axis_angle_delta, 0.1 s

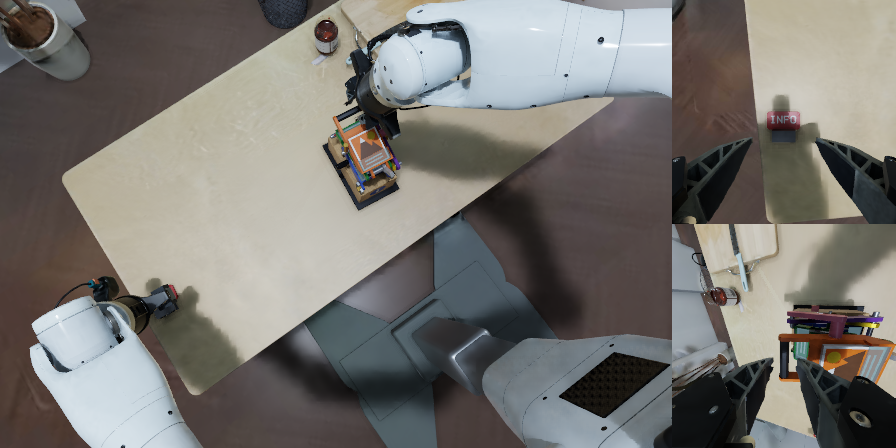R 563 10 219, 30 15 -94, -95 6 -29, 26. L 473 543 82, 16 -1 -99, -3 -100 0, 77. Camera 304 207 903, 14 -9 -99, -52 -85 0

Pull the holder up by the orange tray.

right position: 0.2 0.1 -0.9; rotation: -0.17 0.46 -0.87 0.1; gripper: 2.6
left position: 0.0 0.0 0.0; rotation: -0.02 -0.64 -0.77 0.1; gripper: 7.9
